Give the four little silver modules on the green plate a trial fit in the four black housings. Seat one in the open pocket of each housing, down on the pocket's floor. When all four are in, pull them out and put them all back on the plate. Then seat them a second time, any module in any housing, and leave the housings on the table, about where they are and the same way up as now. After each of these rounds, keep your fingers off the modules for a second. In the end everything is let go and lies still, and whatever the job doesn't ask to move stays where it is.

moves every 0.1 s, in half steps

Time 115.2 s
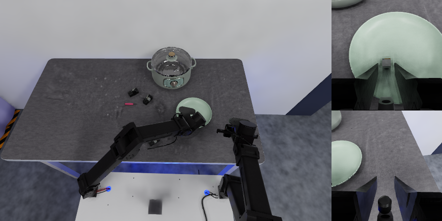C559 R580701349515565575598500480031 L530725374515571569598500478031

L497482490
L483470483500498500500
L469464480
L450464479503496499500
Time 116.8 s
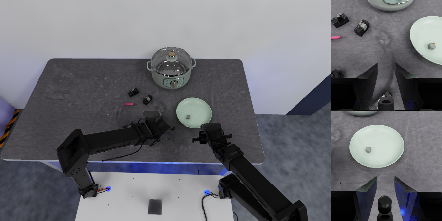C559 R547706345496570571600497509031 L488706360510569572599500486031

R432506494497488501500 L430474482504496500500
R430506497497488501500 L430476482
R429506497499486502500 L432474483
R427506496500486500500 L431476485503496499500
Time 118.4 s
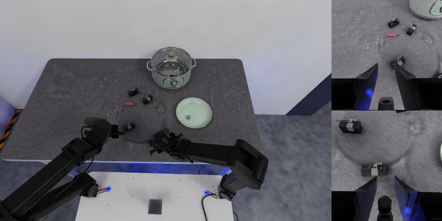C559 R493717339469577556587499550031 L437691347504565576600499495031

R448532497498484499500 L431484478
R471522498498490499500 L459490484
R487508500 L467490485
R495498502 L464488487500502500500
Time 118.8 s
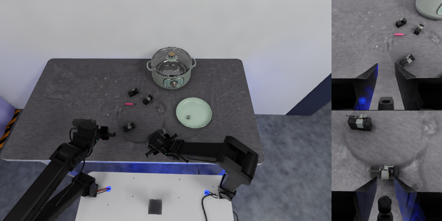C559 R486721338465578552583500556031 L426688344503565576600500497031

L460486487
L478490490
L484492492503502499500
L482492491
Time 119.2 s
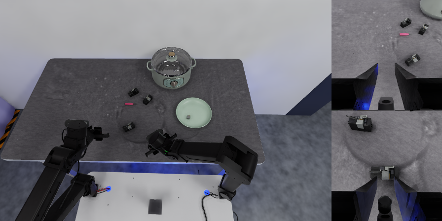C559 R486721338465578552583500556031 L420687343501565576600500498031

L481490493
L486492492
L488492493
L488492493
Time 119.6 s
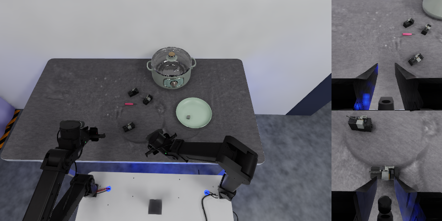C559 R486721338465578552583500556031 L416686342501565576600500498031

L489490494503500499500
L491490495
L495492496
L500494496
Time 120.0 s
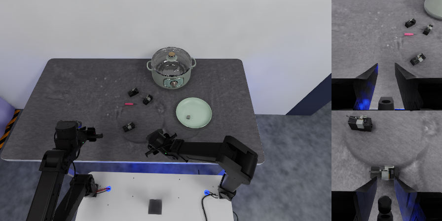C559 R486721338465578552583500556031 L414686341501565576600500499031

L503494497
L503494499
L503494499
L503494499
L503496499
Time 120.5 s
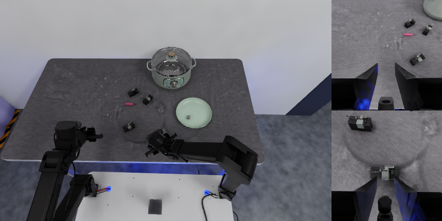C559 R486721338465578552583500556031 L415685341501564577600500499031

hold
hold
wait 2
R499506502
R500512504
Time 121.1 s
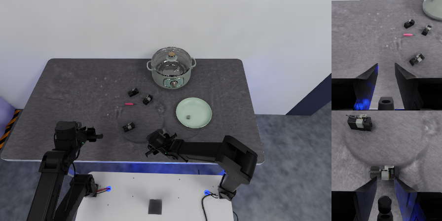C559 R486722339465578552583500556031 L415685341501564577600500498031

R499510504
R499510502
R500514500
R500514500
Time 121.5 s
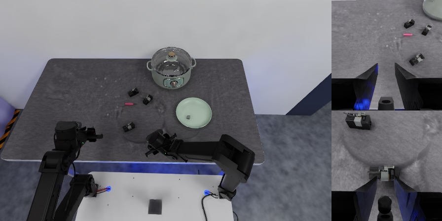C559 R486724339465578552583500556031 L415685341501564577600500498031

R500508500
hold
hold
hold
